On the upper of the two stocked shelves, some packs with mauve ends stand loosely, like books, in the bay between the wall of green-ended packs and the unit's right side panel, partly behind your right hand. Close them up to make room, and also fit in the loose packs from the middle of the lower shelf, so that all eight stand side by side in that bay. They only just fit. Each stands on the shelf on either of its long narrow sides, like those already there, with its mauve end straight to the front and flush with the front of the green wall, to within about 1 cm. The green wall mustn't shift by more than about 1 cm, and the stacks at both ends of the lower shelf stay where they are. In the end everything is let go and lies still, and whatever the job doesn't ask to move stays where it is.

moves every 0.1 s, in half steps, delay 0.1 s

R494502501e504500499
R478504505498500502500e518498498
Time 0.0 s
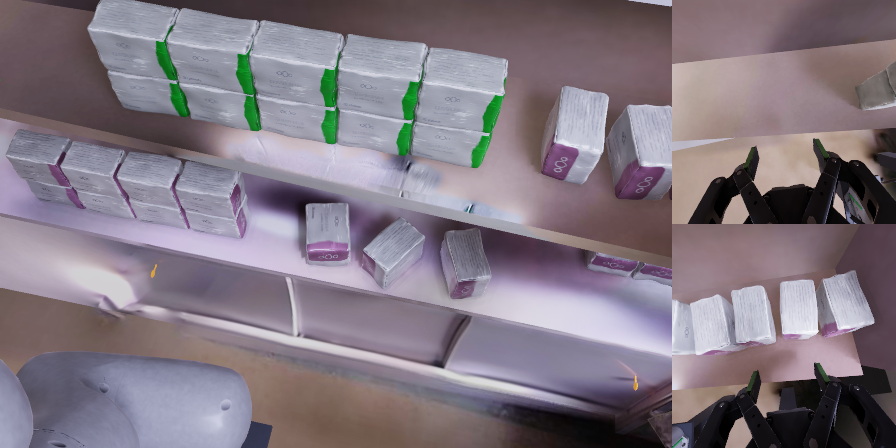C560 R624661347510587548597501478088e579620202 L375662400511588547598499480087e426599264

R457510509495498503500e536496496
R435514512493498506500e556494496
R419518513491498506500e571492499
R406518510491498504500e583490505
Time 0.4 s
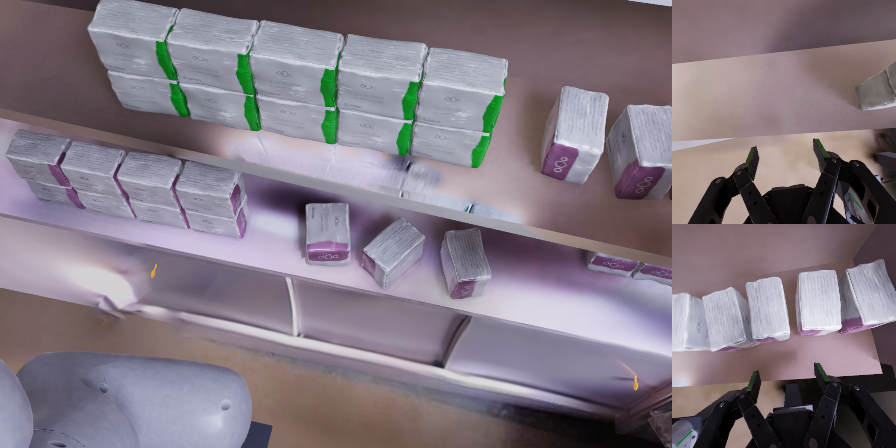C560 R614663348506589545598504479088e587619202 L375662400511588547598499480087e426599264

R397520505488498502500e590490512
R391520498490500502500e596490521
R388520491490500502500e598488530
R388518483492500500500e598490537
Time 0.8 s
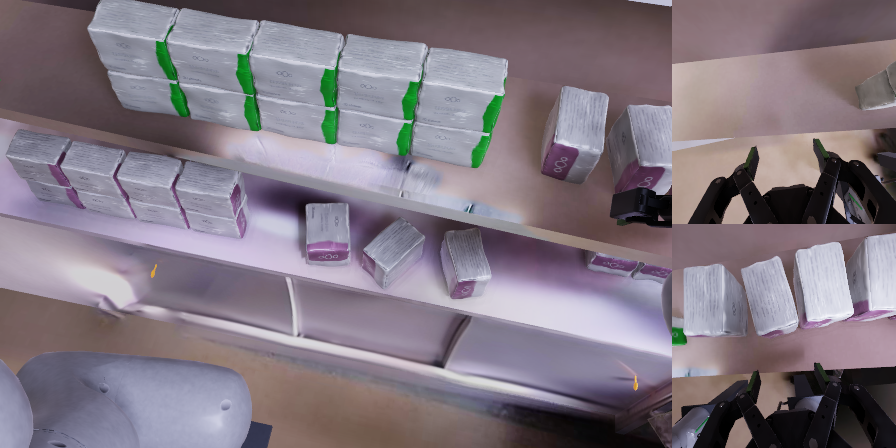C560 R592668349504592538598505480088e604617205 L375662400511588547598499480087e426599264

R392518474493500497500e593490546
R400514470497502495500e586490551
R405512467e579492555
R417510464501502496500e567492557
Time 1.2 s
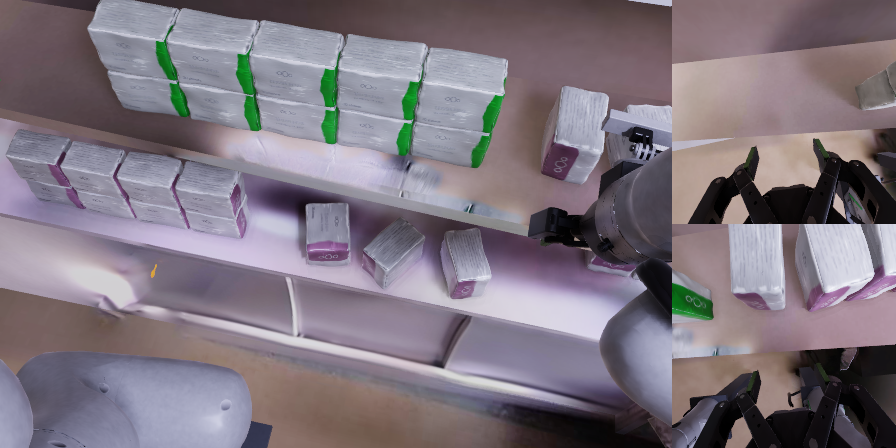C560 R570671343505594535598502480088e622616213 L375662400511588547598499480087e426599264

R429508466503502495500e557492556
R440506468505502497500e546494552
R451504473e536494546
R467502478502500498500e523494534
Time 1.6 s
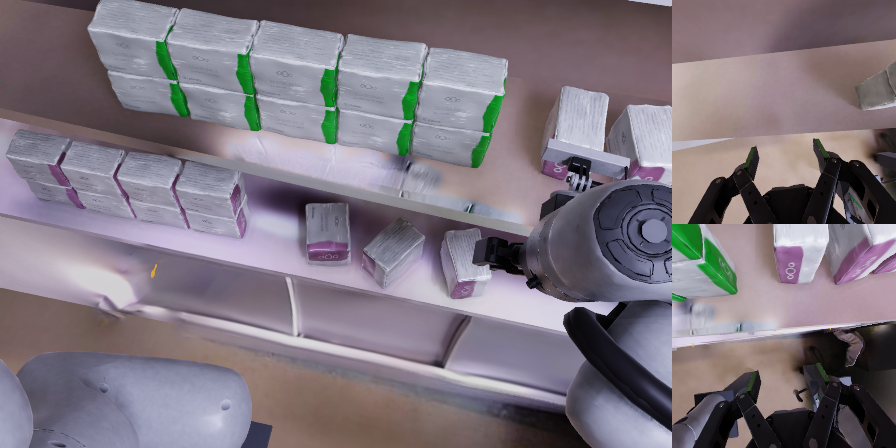C560 R556673336507593537598501479088e633614224 L375662400511588547598499480087e426599264

R481502490e511494522
R491498498e504498509
hold
hold
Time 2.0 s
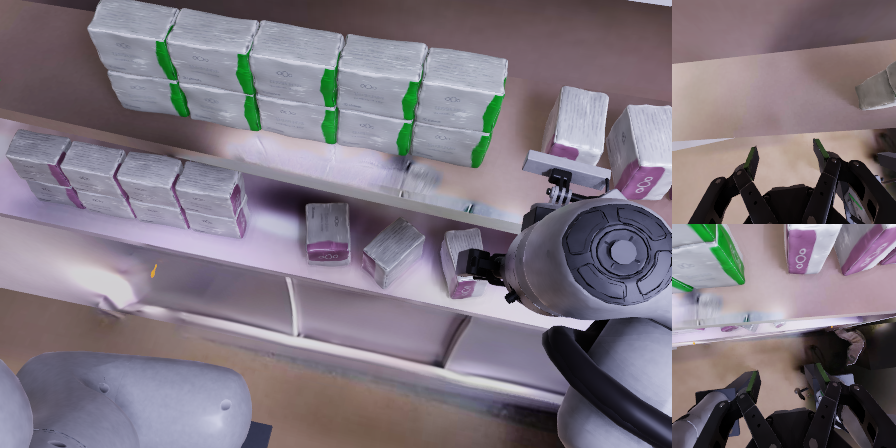C560 R552673334508592538598500479088e635613228 L375662400511588547598499480087e426599264

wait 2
R497518515511500492500
R492538530519500484500
R484558540526498480500
R487558544525498481500
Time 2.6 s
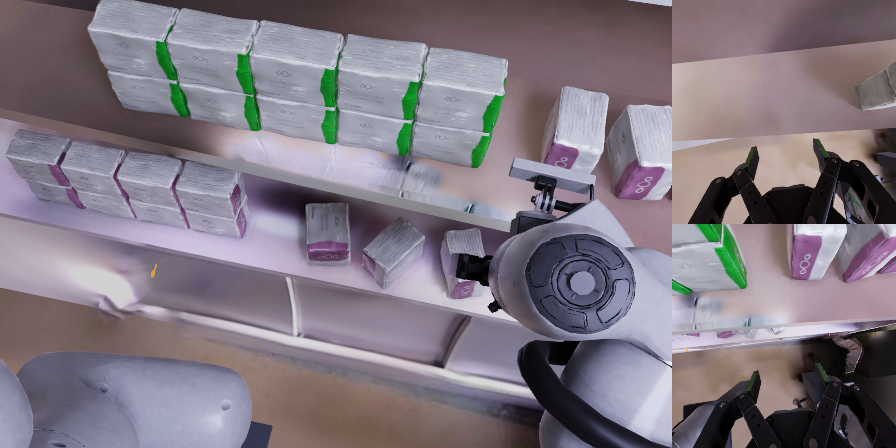C560 R551678338515588546598494479088e631610229 L375662400511588547598499480087e426599264

R490554541525498482500
R490558539523498483500
R491560537521496485500
R493562536520496488500
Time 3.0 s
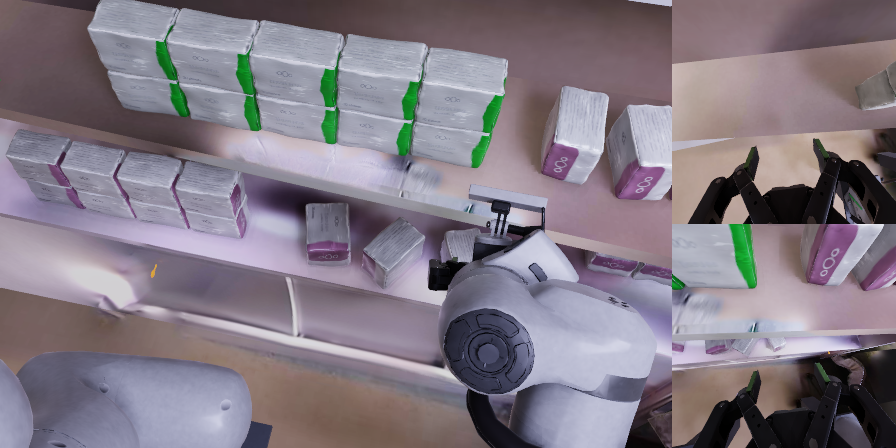C560 R549690346525576560597484479088e618602232 L375662400511588547598499480087e426599264

R495562534518494490500
R496564531517494492500e430468547
R500564529515494495500e436472554
R499564527513494495500
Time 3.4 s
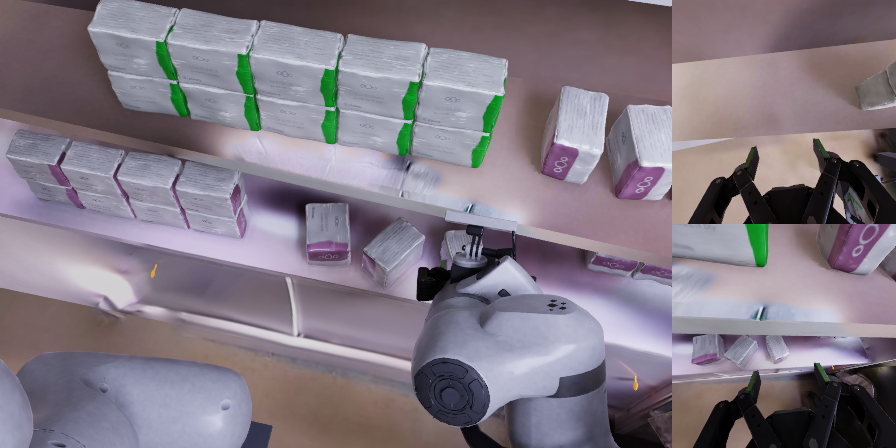C560 R549703352528566569596480481088e603596239 L375662400511588547598499480087e426599264

R501566524510492500500
R503566522509492502500
R508566519507490503500
R506568517505490505500
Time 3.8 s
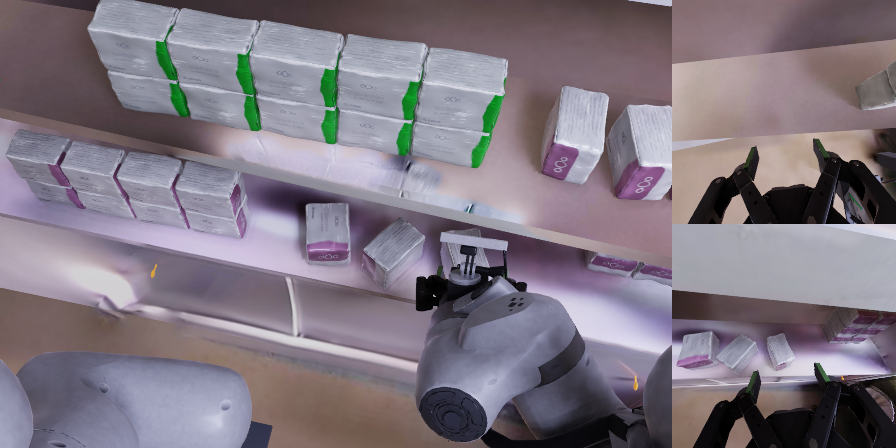C560 R550716356525561575597480484088e592592252 L375662400511588547598499480087e426599264

R507568515502490508500
R511568514500490508500
R514568509498490511500
R514566507497490513500
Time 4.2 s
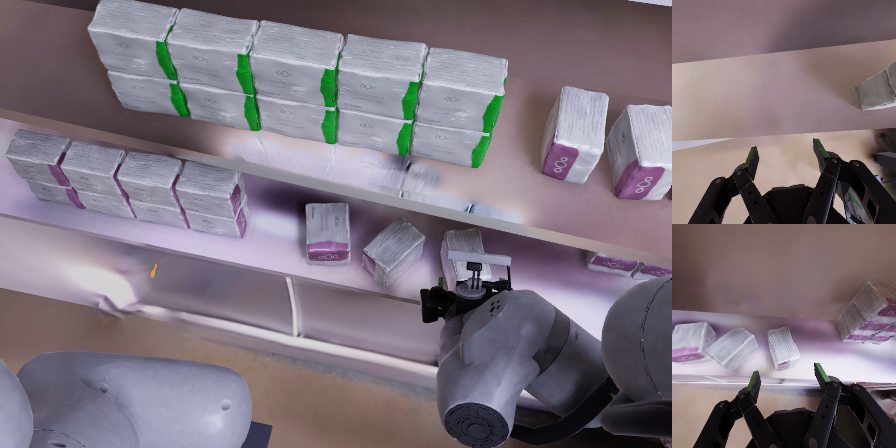C560 R552730359517561577598485491088e585592267 L375662400511588547598499480087e426599264

R509542504498494509500
R507532503498494509500
R506532499498492509500
R514542497494492509500
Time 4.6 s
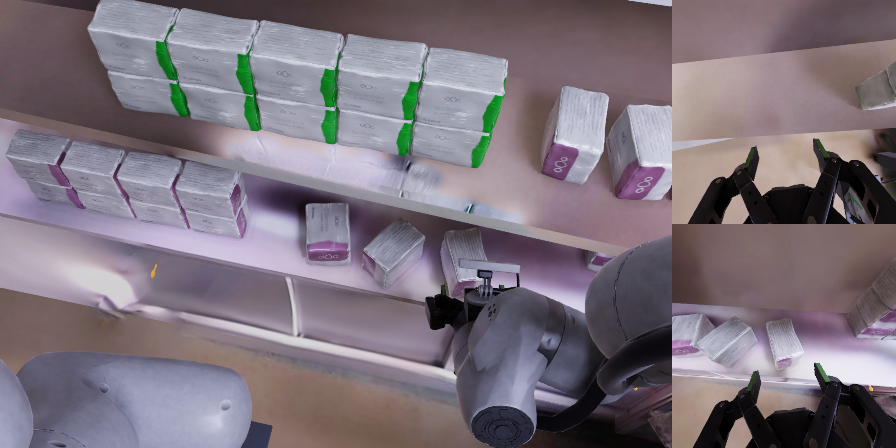C560 R554739360509564577600491496088e582593277 L375662400511588547598499480087e426599264

R511530502495496507500
R502518502497496507500
R504518497497496505500
R505520497497496505500
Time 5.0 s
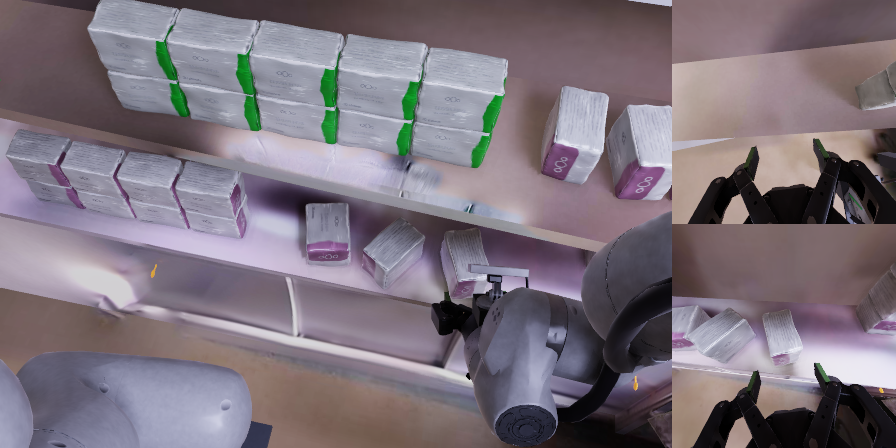C560 R556745360503566575600495500088e581594284 L375662400511588547598499480087e426599264

R504516499497496507500
R504514499500496508500
R506516499500496508500e558510543
R504518499500496508500e558512543
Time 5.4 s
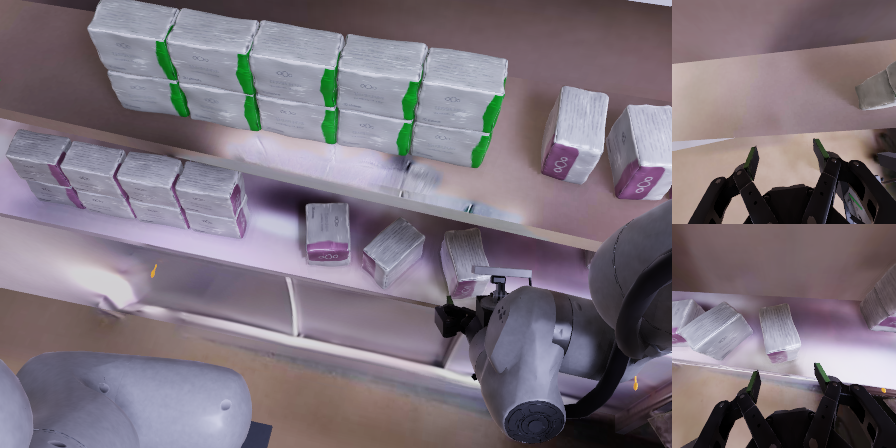C560 R557748359501568574600497502088e585595288 L375662400511588547598499480087e426599264

R500512500500496508500e550510532
R500504500
R495498497
R495496497
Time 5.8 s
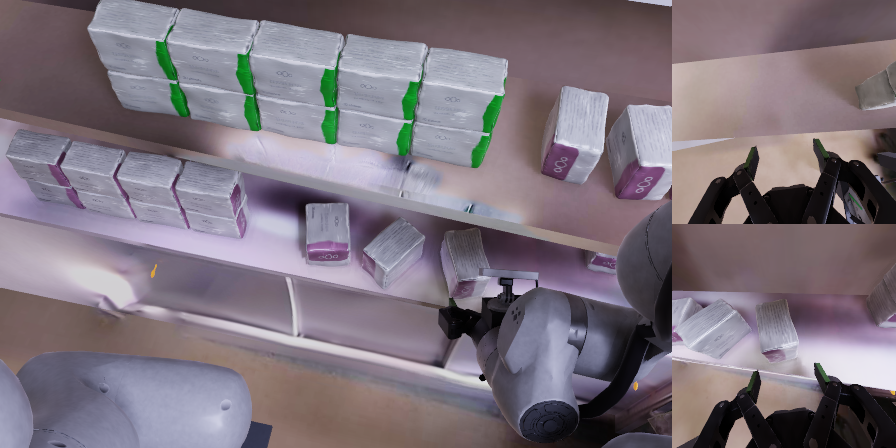C560 R558750360497568573600501503088e592597294 L375662400511588547598499480087e426599264

hold
hold
hold
hold
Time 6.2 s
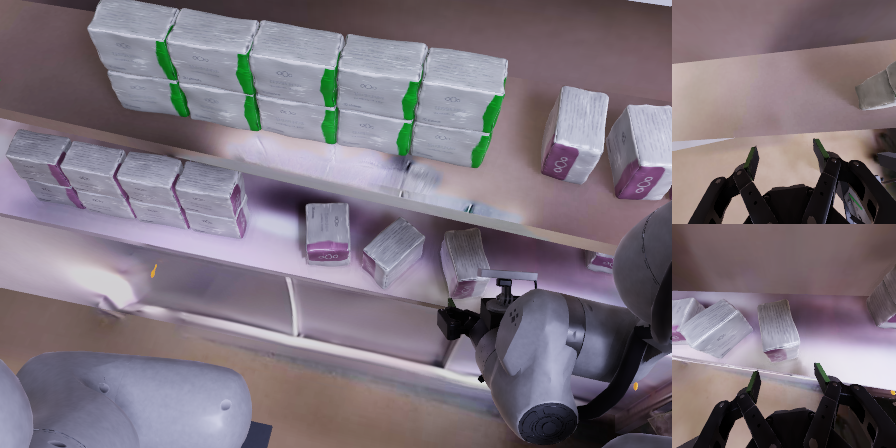C560 R558750359497568573600501504088e592597294 L375662400511588547598499480087e426599264

hold
R498506519
R496512538500498498500
R495518546
R498516537498496498500e562530550
R496506528e552522532
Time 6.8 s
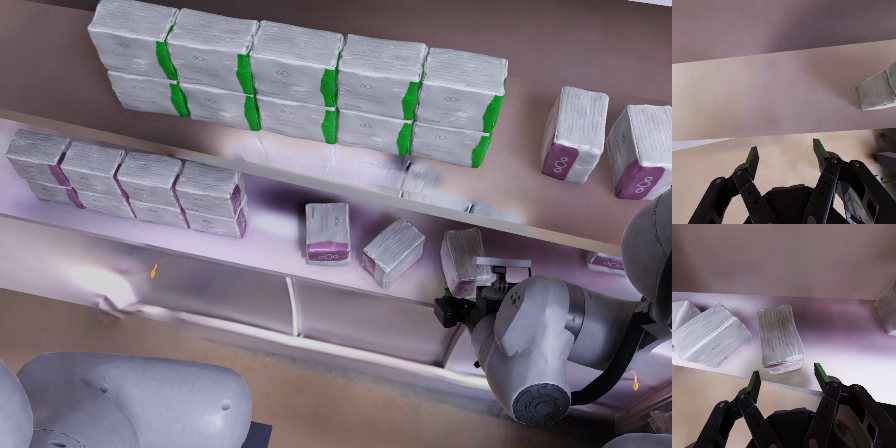C560 R557752366497568573600500505088e598600300 L375662400511588547598499480087e426599264

R499502527
R497502515500500500460
R493500508502500500460
R498500500500500500460e522508506
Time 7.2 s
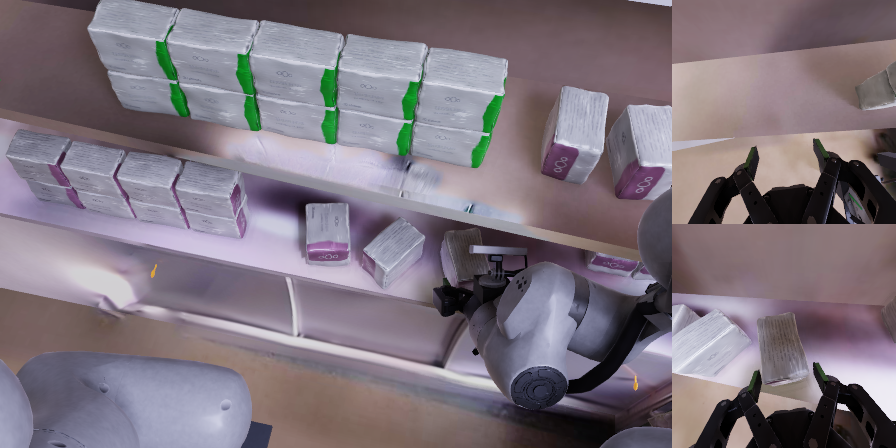C560 R556753370496568573600500506080e604603304 L375662400511588547598499480087e426599264

R502500500500500500460e524508505
R504502499500500500460
R502502500500500500460
R496500499500500500460
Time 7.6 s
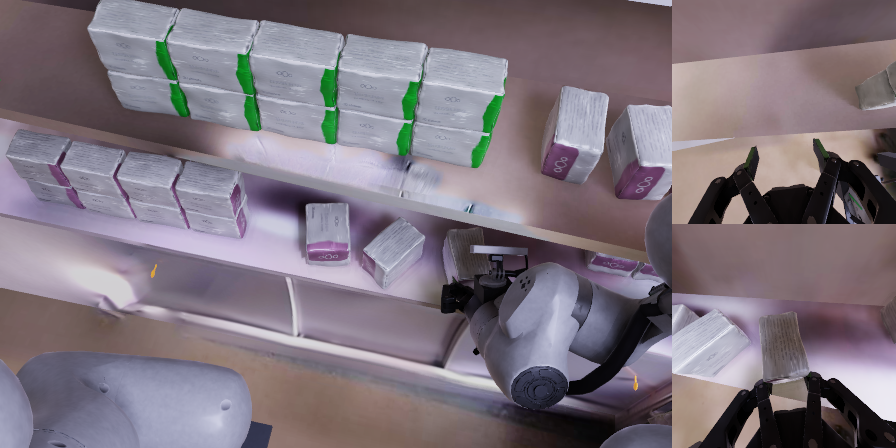C560 R557753370496568573600500506051e607604305 L375662400511588547598499480087e426599264

R500500500500500500460
R502488498500500500460
R501478496
R499468488
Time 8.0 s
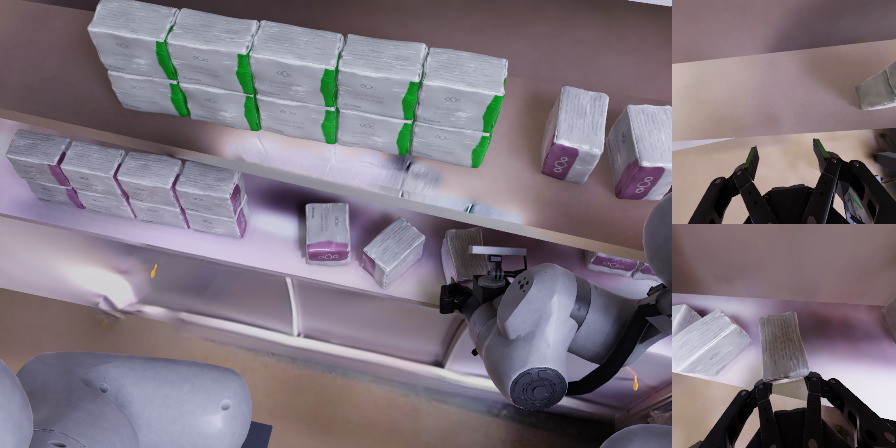C560 R556752370496568573600500506051e606603304 L375662400511588547598499480087e426599264

R494466483e478472452
R493468475e477474450
R499472474
R499482484
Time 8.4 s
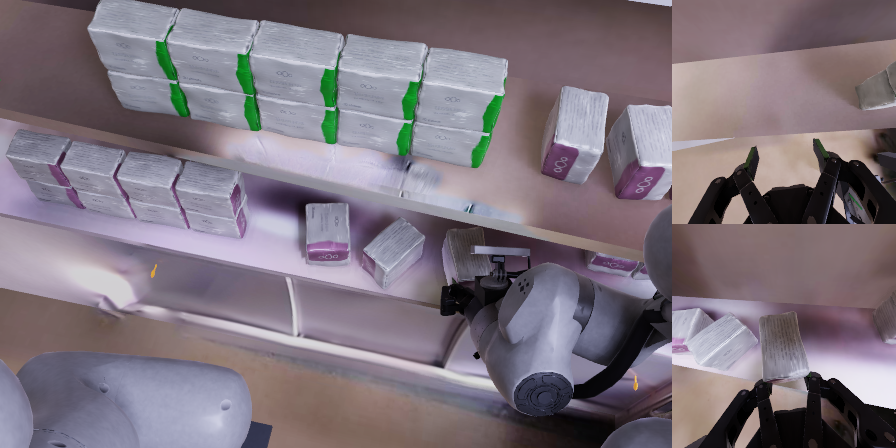C560 R556746366496568573600500506051e601598295 L375662400511588547598499480087e426599264

R495490495
Re513502505
R503502504e523504512
hold
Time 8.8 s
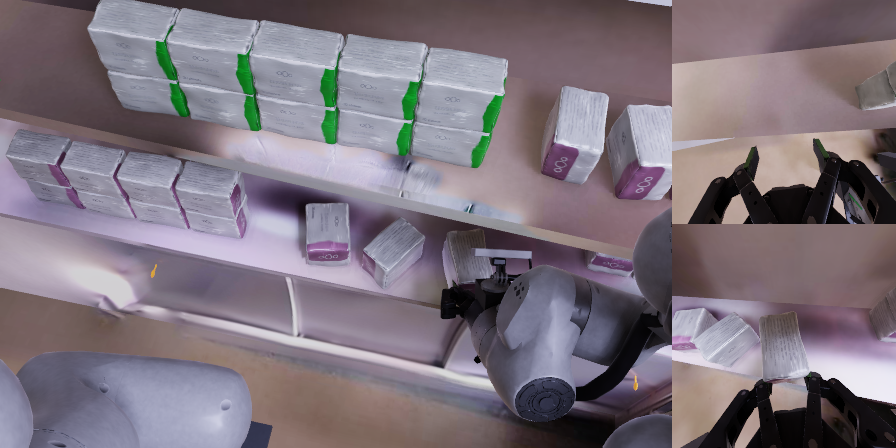C560 R555744365496568573600500505051e596596290 L375662400511588547598499480087e426599264

hold
hold
hold
hold
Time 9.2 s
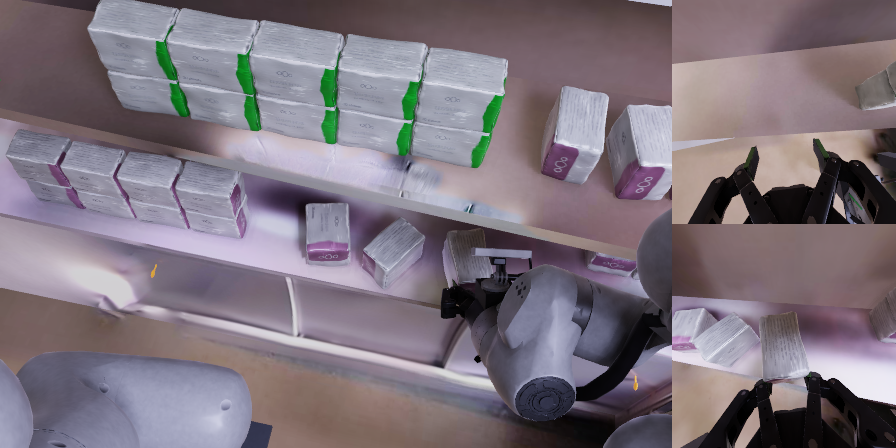C560 R555744365496568573600500506051e597596290 L375662400511588547598499480087e426599264

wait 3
R502502500e498500500
R505504495499500496490e489498498
R508506490498502490490e476496495
R511506485497506486490e463494487
R513504483499508484490e451492480
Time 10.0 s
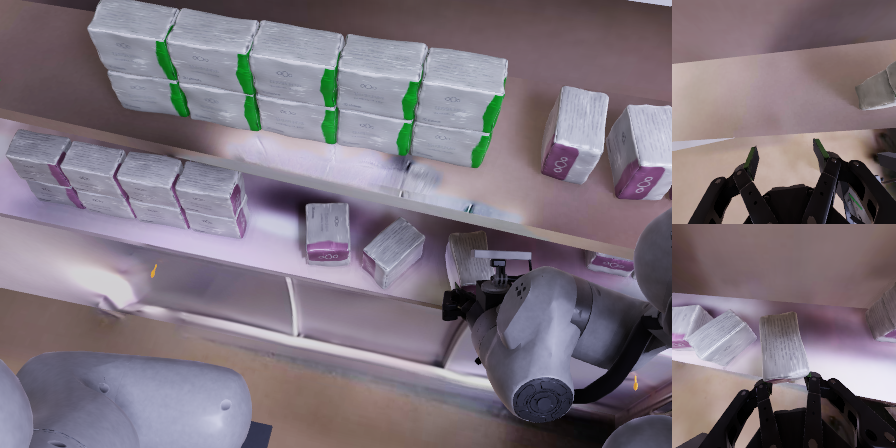C560 R556745364499569572600496505051e595596290 L375662400511588547598499480087e426599264

R517500484501510484490e447492472
R519492486502512481490e445492464
R516484487502512481490e447492454
R514474487505512483490e449492443
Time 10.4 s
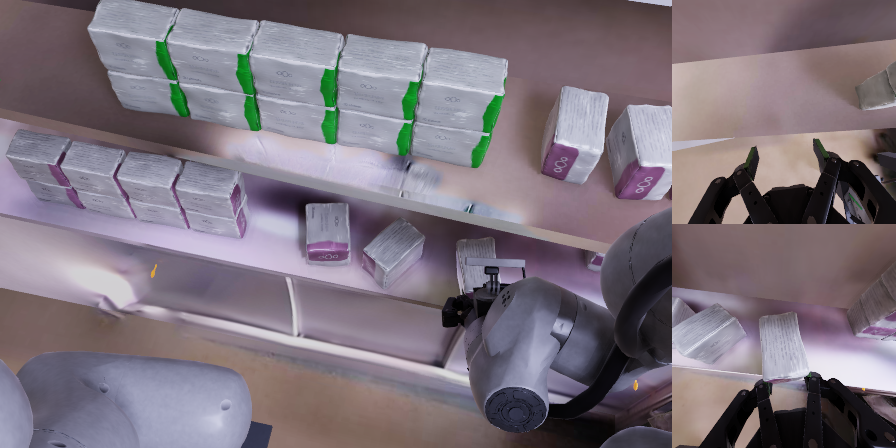C560 R560744361513568572599484498051e585594284 L375662400511588547598499480087e426599264

R506464491507514486490e457492433
R500454492508516490490e466494425
R490448490509516492490e479494421
R481442486510514498490e494496415
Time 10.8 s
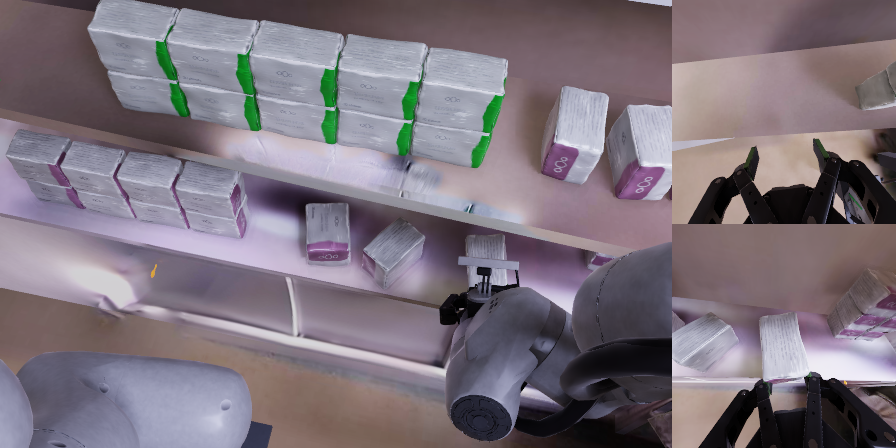C560 R560737359526563573596476487051e578593272 L375662400511588547598499480087e426599264

R474442481509514504490e509498416
R469442478508512509490e522498420
R462444473504512511490e533500426
R457448468501510516490e543502432
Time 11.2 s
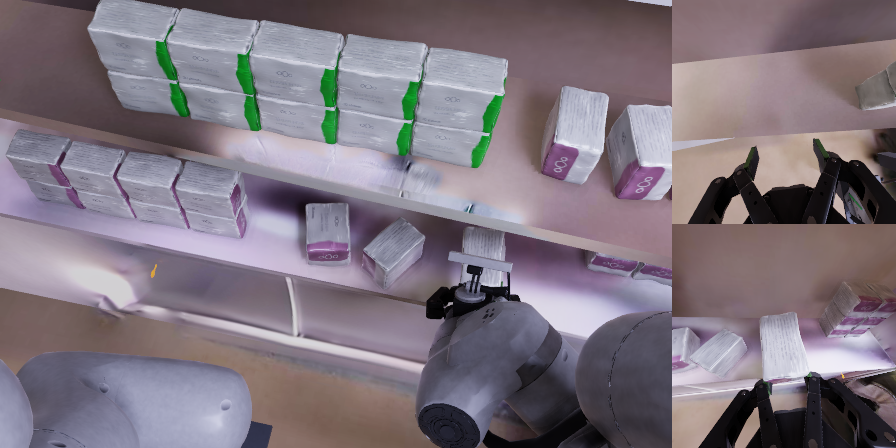C560 R554725355531559574595480477051e579592256 L375662400511588547598499480087e426599264

R454454465499508516490e551504440
R455462462498506519490e553504452
R460466464496504519490e554506464
R464472465495504517490e553506470
